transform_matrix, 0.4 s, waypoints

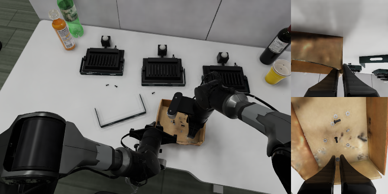R 273 -140 50, 0 0 -100, 98 -22 -1, 6. L 240 -20 50, 73 -4 -68, -2 100 -8, 6. Camera 13 -28 705, 45 9 -89, 19 -98 0
right matrix: 0.221 0.975 -0.004 0.273 0.975 -0.221 0.004 -0.140 0.003 -0.005 -1.000 0.050; gripper: 0.006
left matrix: -0.683 -0.016 0.730 0.240 -0.071 0.996 -0.044 -0.020 -0.727 -0.082 -0.681 0.050; gripper: 0.006

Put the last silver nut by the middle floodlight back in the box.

right matrix: 0.169 0.986 0.005 0.270 0.986 -0.169 -0.004 -0.142 -0.004 0.005 -1.000 0.018; gripper: 0.001
left matrix: -0.681 -0.016 0.732 0.240 -0.070 0.997 -0.043 -0.020 -0.729 -0.081 -0.680 0.050; gripper: 0.003
